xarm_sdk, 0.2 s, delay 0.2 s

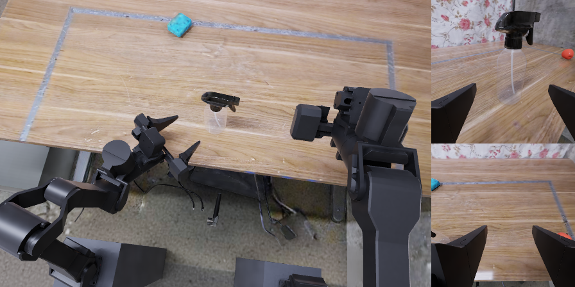R 358 -256 272, 77 -2 -64, -2 -100 0, 54. L 349 54 96, 72 -68 -13, -69 -73 2, 86. Camera 71 -43 812, 34 2 -94, 12 -99 2
right.set_servo_cartesian([357.5, -256.1, 272.1, -179.7, -50.3, -1.5])
right.set_gripper_position(530)
left.set_servo_cartesian([349.2, 53.9, 96.1, 169.5, -82.3, -33.1])
left.set_gripper_position(847)

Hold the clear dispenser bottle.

right.set_servo_cartesian([357.6, -256.0, 272.3, -179.7, -50.3, -1.5])
right.set_gripper_position(534)
left.set_servo_cartesian([356.6, 47.1, 92.1, 170.9, -83.6, -35.0])
left.set_gripper_position(850)
